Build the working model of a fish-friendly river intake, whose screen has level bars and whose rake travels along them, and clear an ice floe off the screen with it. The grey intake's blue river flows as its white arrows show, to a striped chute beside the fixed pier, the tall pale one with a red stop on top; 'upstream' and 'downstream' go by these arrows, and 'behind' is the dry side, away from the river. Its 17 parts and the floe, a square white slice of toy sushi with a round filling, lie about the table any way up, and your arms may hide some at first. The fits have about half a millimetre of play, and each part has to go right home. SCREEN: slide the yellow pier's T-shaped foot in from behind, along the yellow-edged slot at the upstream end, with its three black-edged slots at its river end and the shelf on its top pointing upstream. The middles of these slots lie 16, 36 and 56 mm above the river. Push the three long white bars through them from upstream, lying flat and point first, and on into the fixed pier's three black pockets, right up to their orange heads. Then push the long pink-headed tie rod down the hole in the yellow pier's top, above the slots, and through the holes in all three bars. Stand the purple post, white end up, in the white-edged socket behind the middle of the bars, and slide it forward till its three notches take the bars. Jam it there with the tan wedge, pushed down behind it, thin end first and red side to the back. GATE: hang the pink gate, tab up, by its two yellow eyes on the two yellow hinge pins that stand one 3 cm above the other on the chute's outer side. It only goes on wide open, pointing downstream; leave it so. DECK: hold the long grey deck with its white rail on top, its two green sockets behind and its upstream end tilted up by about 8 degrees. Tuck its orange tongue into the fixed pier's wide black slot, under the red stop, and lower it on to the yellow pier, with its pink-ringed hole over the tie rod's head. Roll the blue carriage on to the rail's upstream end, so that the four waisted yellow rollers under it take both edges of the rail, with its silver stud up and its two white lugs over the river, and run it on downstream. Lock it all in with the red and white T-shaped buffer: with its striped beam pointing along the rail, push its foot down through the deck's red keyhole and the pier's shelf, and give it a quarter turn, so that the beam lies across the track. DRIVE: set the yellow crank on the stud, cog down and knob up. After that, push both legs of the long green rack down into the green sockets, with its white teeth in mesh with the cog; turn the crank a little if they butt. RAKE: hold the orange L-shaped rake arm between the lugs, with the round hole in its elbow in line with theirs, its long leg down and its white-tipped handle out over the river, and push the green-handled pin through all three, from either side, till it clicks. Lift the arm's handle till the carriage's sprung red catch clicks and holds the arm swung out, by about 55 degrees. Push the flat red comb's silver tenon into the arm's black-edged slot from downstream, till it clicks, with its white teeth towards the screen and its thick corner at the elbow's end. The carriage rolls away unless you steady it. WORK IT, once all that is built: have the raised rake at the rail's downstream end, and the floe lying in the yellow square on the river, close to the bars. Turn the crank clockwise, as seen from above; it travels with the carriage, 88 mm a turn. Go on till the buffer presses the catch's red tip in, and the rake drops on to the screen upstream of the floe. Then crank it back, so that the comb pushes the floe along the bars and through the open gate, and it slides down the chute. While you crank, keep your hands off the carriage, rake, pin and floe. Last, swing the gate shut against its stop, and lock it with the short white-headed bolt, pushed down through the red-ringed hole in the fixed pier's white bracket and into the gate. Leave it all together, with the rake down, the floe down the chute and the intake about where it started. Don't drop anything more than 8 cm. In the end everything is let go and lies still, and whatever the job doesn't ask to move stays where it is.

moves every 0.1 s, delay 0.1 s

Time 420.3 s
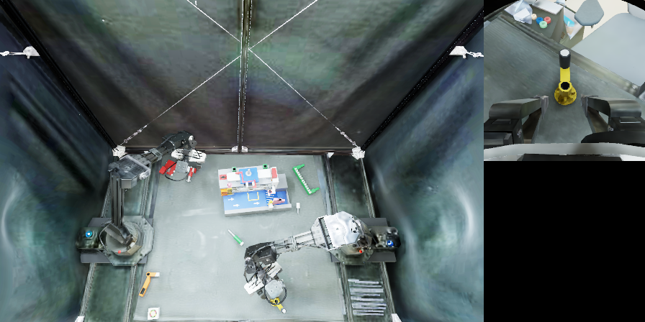C563 R539792256541570442582500557039 L448800391494597475598501480061

L499502498
hold
hold
hold
hold
L500500500500500500460
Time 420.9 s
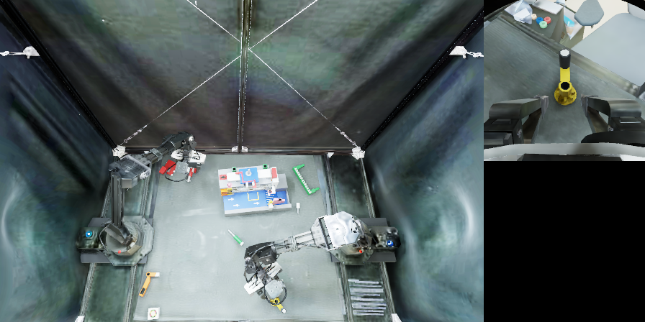C563 R539792256541570442582500557039 L448801390494596474598501480061

L500500500500500500460
L501500500501500500460
L501500500501500500460
L500500500501500500460
L500499500500500500460
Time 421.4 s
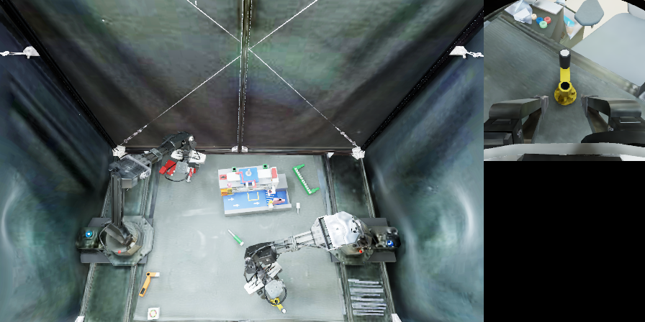C563 R539792256541570442582500557039 L448801390494596474598501480048

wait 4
L500489500
L500479500
L501462503501500502490
L505448508504500504490
L507451504513499514490
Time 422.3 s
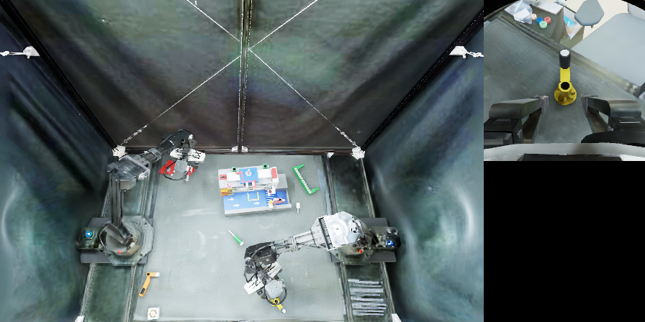C563 R539792256541570442582500557039 L447795390491596473598504481048

L509459496520499522490
L514466493526500523490
L516467495530501521490
L514468499529500515490
L512470499527500511490
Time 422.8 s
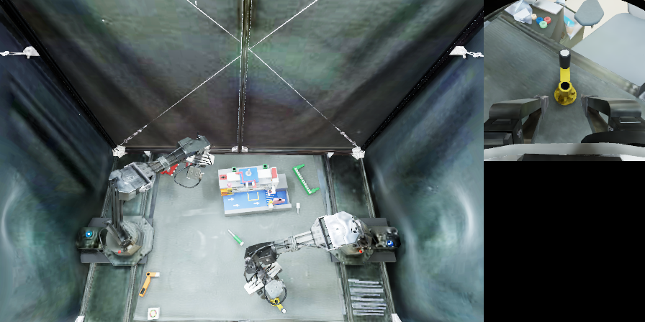C563 R539792256541570442582500557039 L452782387461592503592539491048

L512472500525501508490
L513472500524502506490
L515471498524503503490
L518470497525503501490
L520468495525503499490
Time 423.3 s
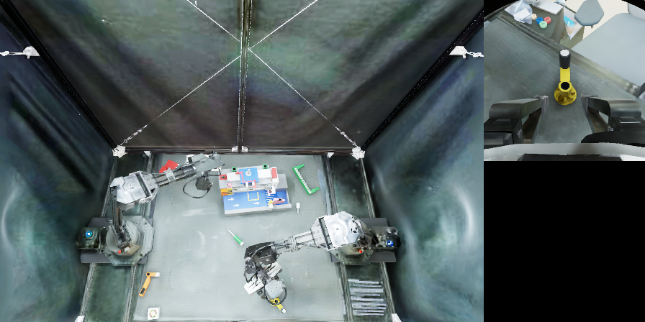C563 R539792256541570442582500557039 L458773386451580536587550507048

L522467495525504498490
L524465493525505496490
L526463491527506495490
L529459487528507492490
L532458484529508489490
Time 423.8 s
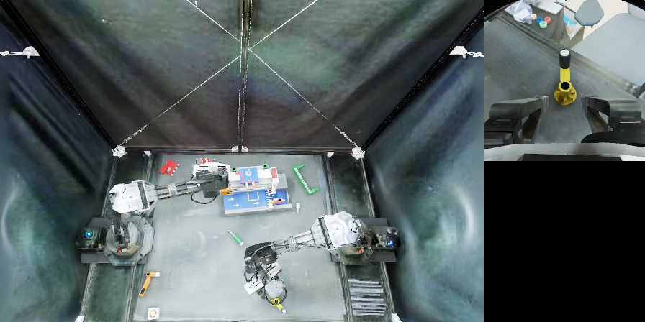C563 R539792256541570442582500557039 L468762383458562566589540520048

L534456480528509487490
L534456476527510485490
L535458471527512483490
L536462467526514481490
L524486478517510487490
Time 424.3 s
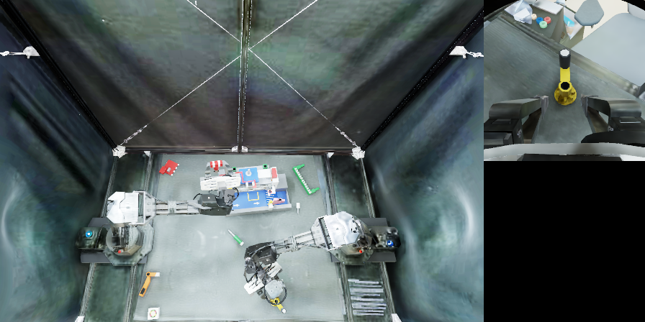C563 R539792256541570442582500557039 L484748373479536591598512518048

L511509490508505494490
L502520501503501499490
L501523503
L501514503
L500505503
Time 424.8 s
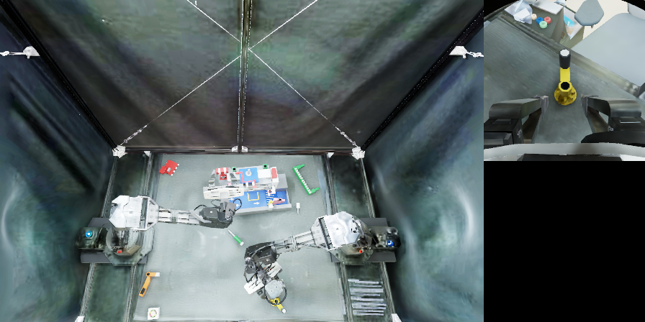C563 R539792256541570442582500557039 L488753368489528595599502511048

L500500503
L501499503
L501499503
L500499503
L500499503
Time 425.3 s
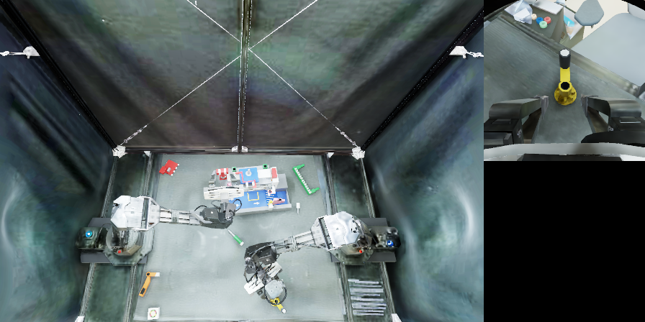C563 R539792256541570442582500557039 L488754368489528595599502511048

L500499503
L500500502
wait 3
L500500501
L500502500501501500490
L500503500
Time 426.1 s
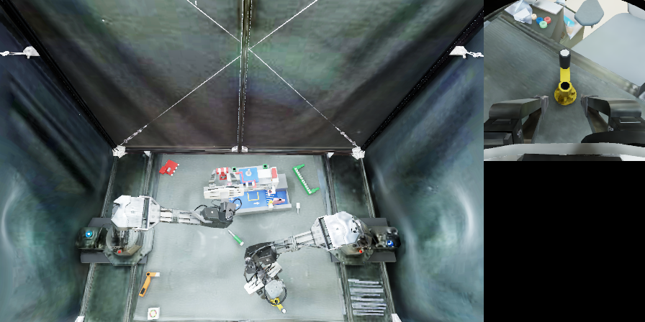C563 R539792256541570442582500557039 L488754369489527596599502511048

L499505500
L499506500
L499508500
L499509500
L498508501
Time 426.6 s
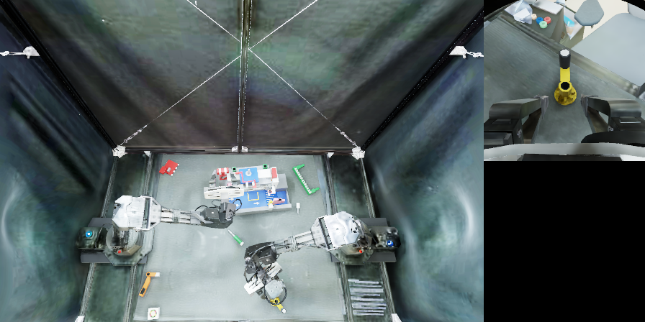C563 R539792256541570442582500557039 L489755369490526596599501510048

L498508501
L497510500
L500500500500500500490
L500500500
hold
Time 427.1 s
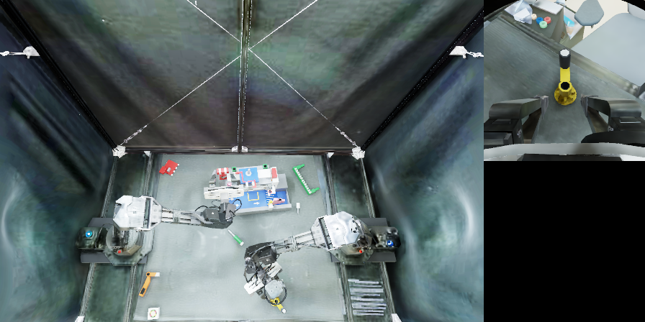C563 R539792256541570442582500557039 L488755369490525596599501510048

hold
L500498501
L500495502498500500490
L500493502
L500492502498499500490
L500491502498499500490
L498493500
L495496498
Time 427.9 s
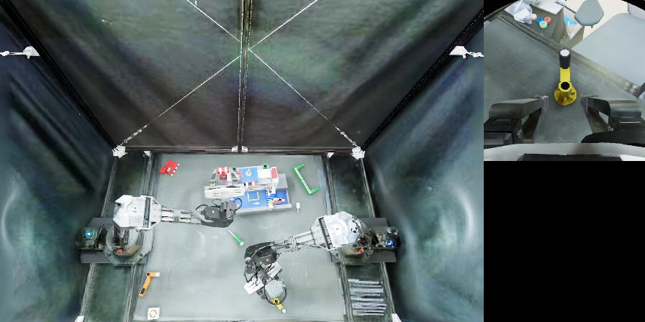C563 R539792256541570442582500557039 L489755370489527596599504510048

L495496497
L496498497500501500490
L499499498
L500499498
L500498498
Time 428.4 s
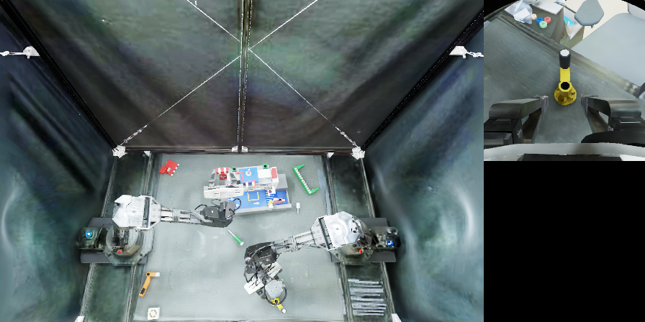C563 R539792256541570442582500557039 L488756370489527596599504510048

L499497498
L499497498
L499498498
L499497498
L500497498
L500497498
L500497499
hold
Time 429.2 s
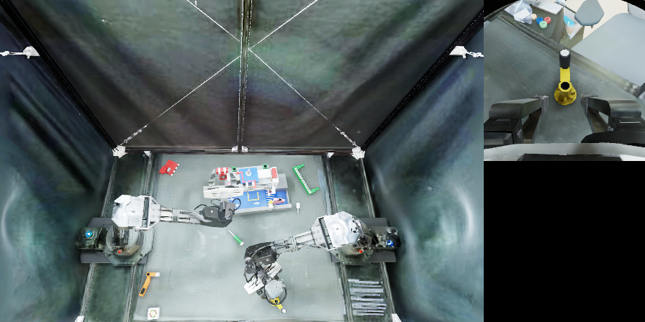C563 R539792256541570442582500557039 L488755370489527596599504510048

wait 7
L500502500
L499504500
L500505499500500501490
L500506499
L499508499
L499510500
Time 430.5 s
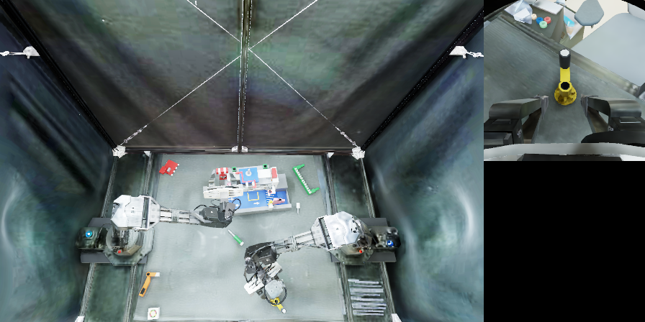C563 R539792256541570442582500557039 L488755369490527596599503510048

L500512500
L500513500
L500514500
L500514500
L500515500
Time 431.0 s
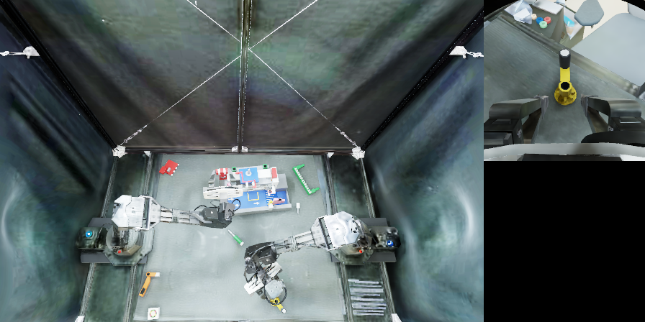C563 R539792256541570442582500557039 L488756369490527596599502510048

L500515500
L500515500
L500515500
L500515500
L500515500
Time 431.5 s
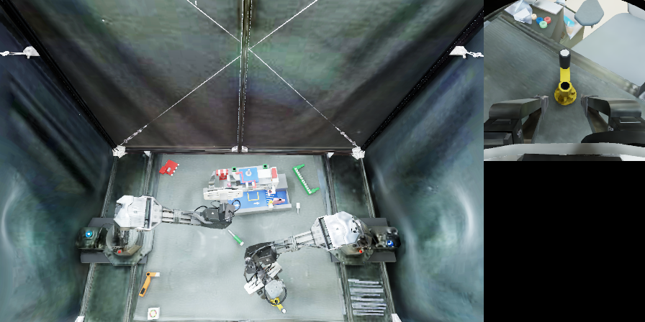C563 R539792256541570442582500557039 L488759369490527596599502510048

L500515500
L500515501
L500515500
L500515500
L500514500
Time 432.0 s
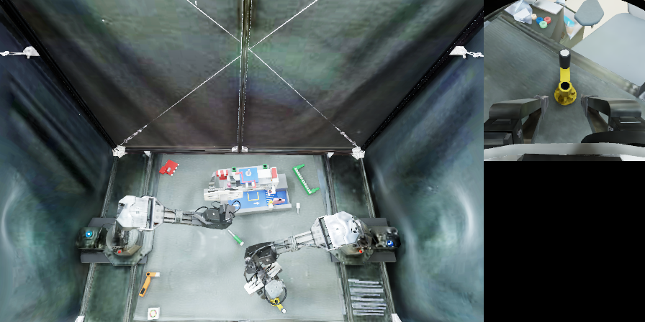C563 R539792256541570442582500557039 L488761369490526596599503510048

L500511500
L500509500
L500509500
L499509500
L499506500
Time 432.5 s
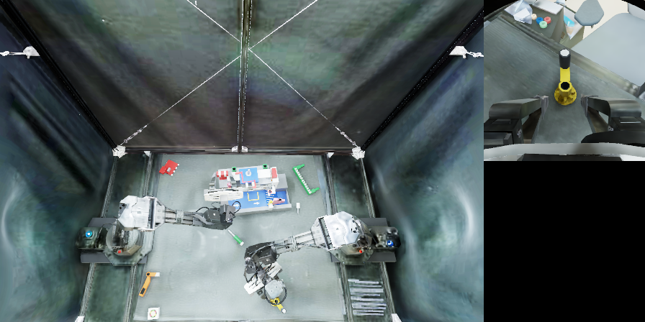C563 R539792256541570442582500557039 L488763369490526596599503510048

L499506500
L499506500
L500500500500500500490
L500500500
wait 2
L500501500500500500514
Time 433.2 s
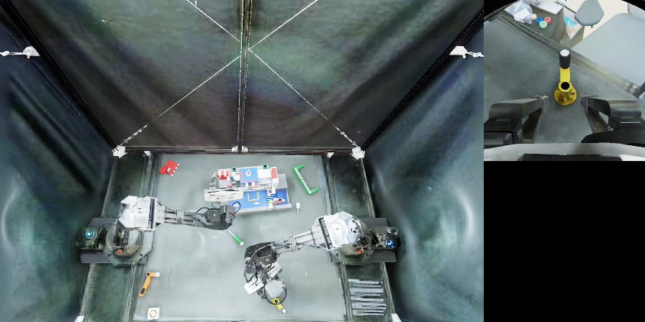C563 R539792256541570442582500557039 L488763369490525596599504510048

L500501500500500500513
L500501500500500500512
hold
hold
hold
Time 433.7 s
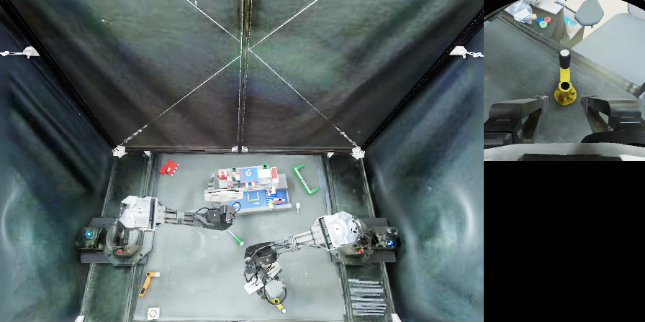C563 R539792256541570442582500557039 L488763369490526596600504509060

hold
L500495491
L501492482
L503483478
L505474478
L501462481496496499500
L496455481491492500500
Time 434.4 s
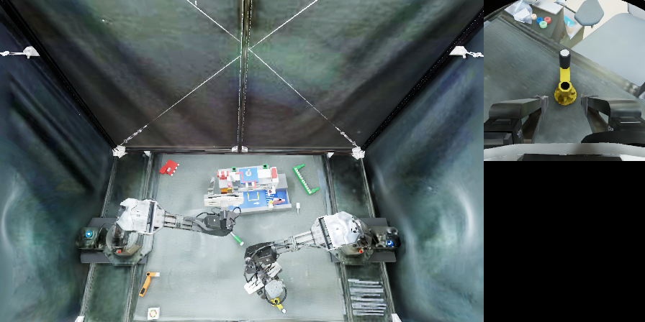C563 R539792256541570442582500557039 L488760363488526596599506510060

L488469492482487500500
L483485503474484501500
L484497510470484500500
L485501515470485499500
L491501512473489497500
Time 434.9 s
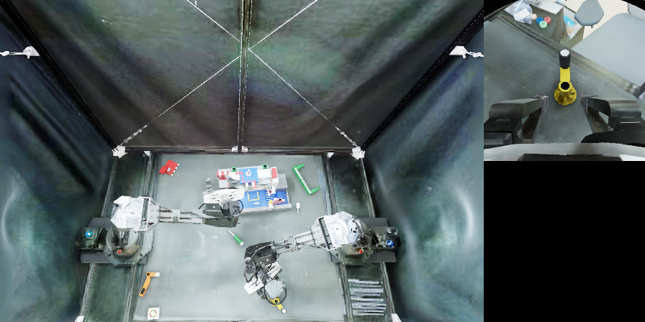C563 R539792256541570442582500557039 L483753360469553579595518526060

L495502508475492496500
L499501505478495495500
L501501505479496494500
L503500505481497494500
L504499505481498494500
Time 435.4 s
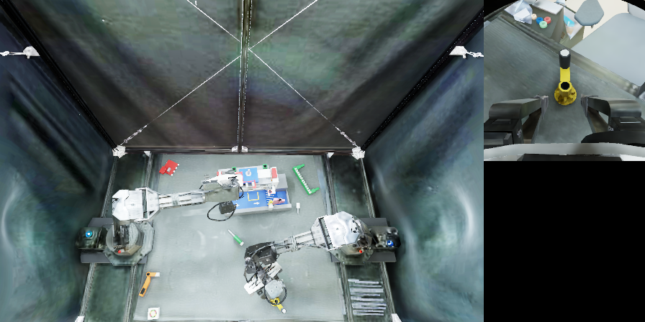C563 R539792256541570442582500557039 L481754362464578552593524528060

L505498505482499493500
L506497505482500492500
L508495505482502490500
L510494505481503489500
L513491506480504486500
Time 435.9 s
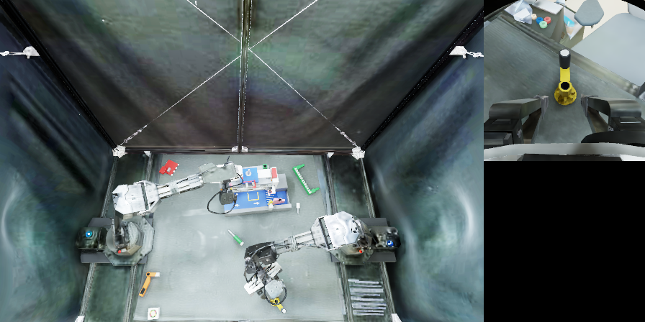C563 R539792256541570442582500557039 L483753364472592528595522522060

L515488508479505484500
L515494509480506482500
L515501509482506482500
L512512506489504487500
L507519502495502493500
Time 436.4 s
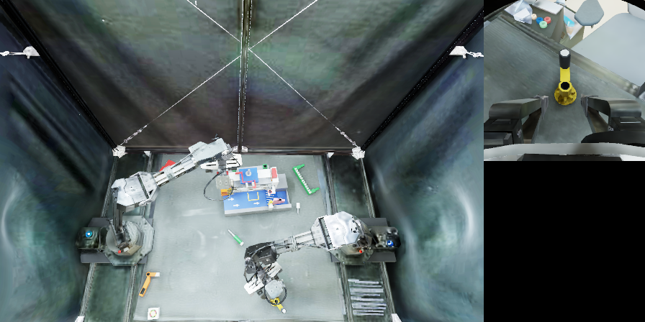C563 R539792256541570442582500557039 L487752367493600502599507511060

L504515499498501497500
L503505498
L503499498
L503498498
L503498498
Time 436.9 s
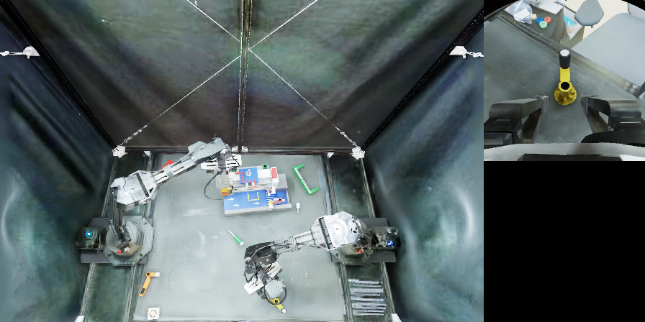C563 R539792256541570442582500557039 L487757368496600499599504510060

L503498498
L502498498
L501498499
L500498500
L500497500
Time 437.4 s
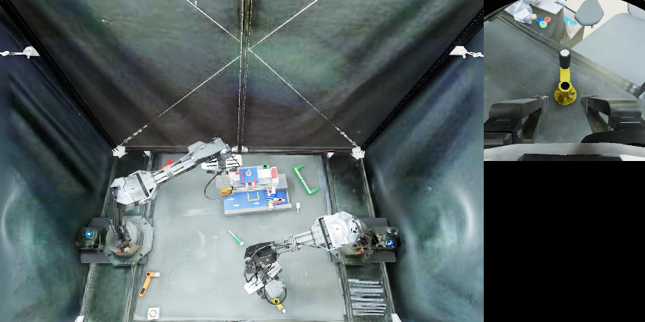C563 R539792256541570442582500557039 L488757368497600499599503510060

L500497500
L500497500
L500498500
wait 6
L500503500
L500506500
L500508500
L500508500
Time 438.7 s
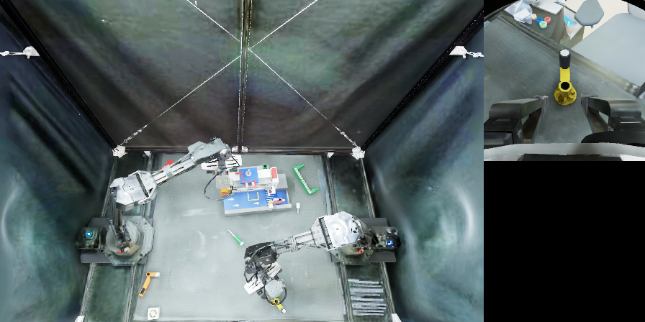C563 R539792256541570442582500557039 L488758368497600499600503509060

L500508500
L500508500
L500508501
L500508501
L500504501
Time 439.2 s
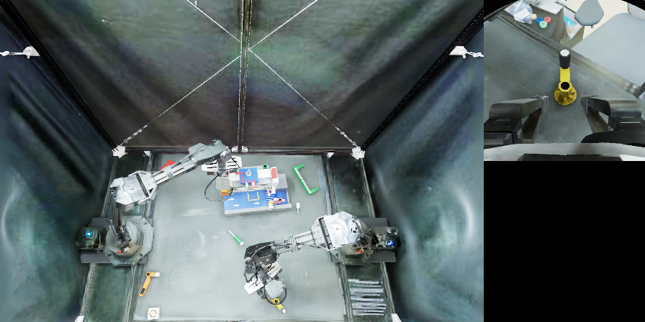C563 R539792256541570442582500557039 L488761368497600499600503509060

L500503500
L499503500
L500501500
hold
hold
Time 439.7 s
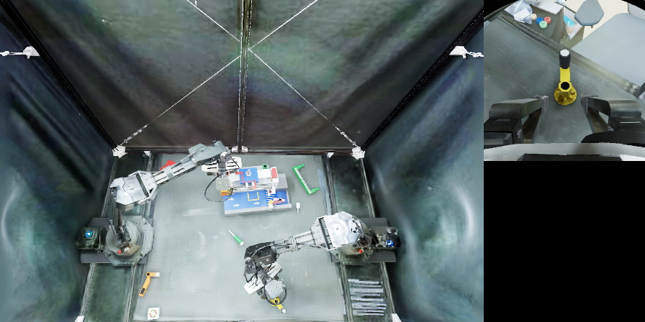C563 R539792256541570442582500557039 L488762368497600499600503509060

L500500501501500500460
L500501500500500500460
L500500500500500500460
L499501501500500500460
L499500500500500500460
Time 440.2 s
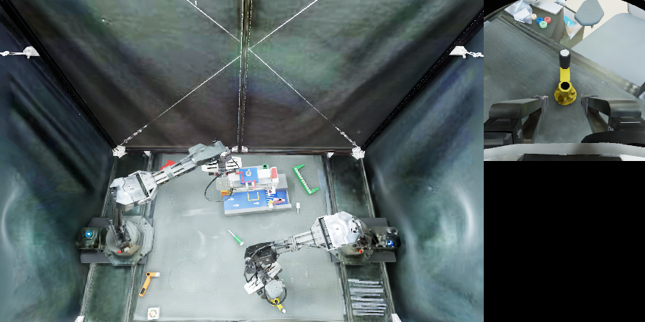C563 R539792256541570442582500557039 L488762368498600499600502509048

hold
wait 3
L500500500500494500490
L500501500500488500490
L500502500500478500490
L500501501500472500490
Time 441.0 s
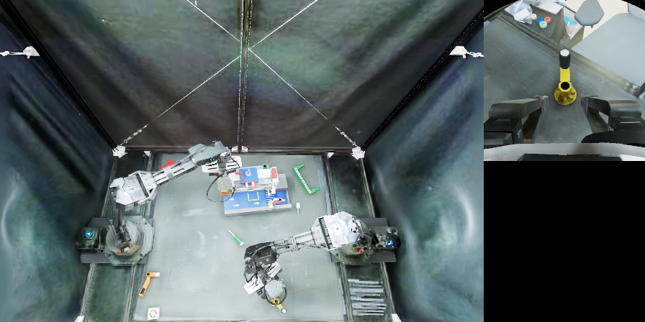C563 R539792256541570442582500557039 L488762368498600499598502519048

L501501501500465500490
L501501501500461500490
L501501502500459500490
L502502503500460500490
L502501503500460499490
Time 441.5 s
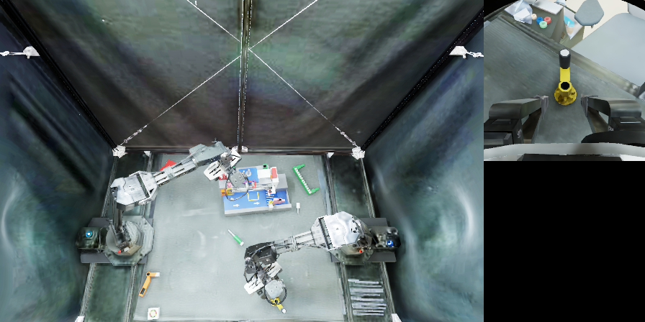C563 R539792256541570442582500557039 L489762367498600498572502569048

L503501503500459499490
L503501504500460499490
L503501504500461500490
L502501505500465500490
L502501505500469499490
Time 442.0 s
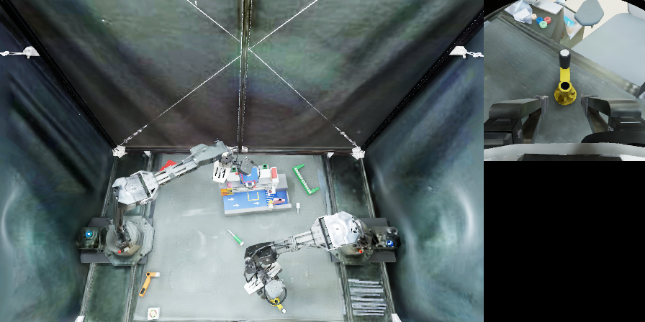C563 R539792256541570442582500557039 L490762368499600498518502598048

L502502506500477499490
L502501506500482499490
L501501506500490500490
L502501507501495500490
L502501507
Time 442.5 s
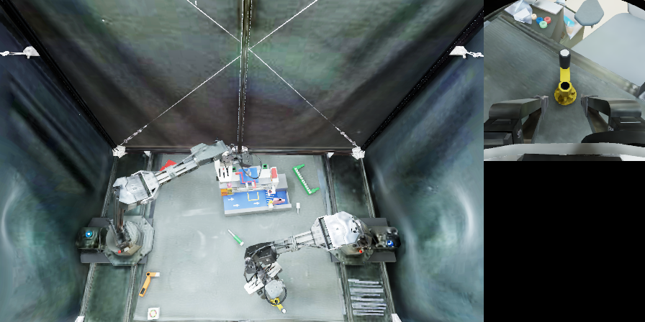C563 R539792256541570442582500557039 L491762368499600498491502600048

L502501506
L501500506
L501501506
L501501506
L501500505
L501501504
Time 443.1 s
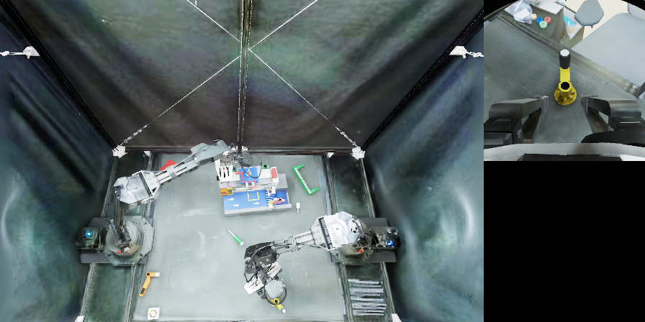C563 R539792256541570442582500557039 L491762368499600498489502599048

L501501504
L501500504
L501500504501499499514
L501501504501499499511
L501501503500499499510
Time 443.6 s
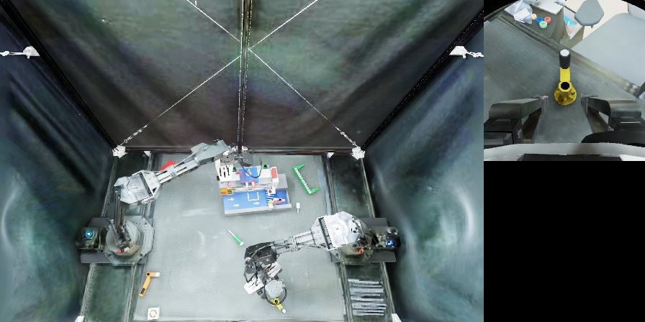C563 R539792256541570442582500557039 L491762369500600499489501599053

hold
L500501497
L500500497
L500489496499501501500
L499479494
L500469494
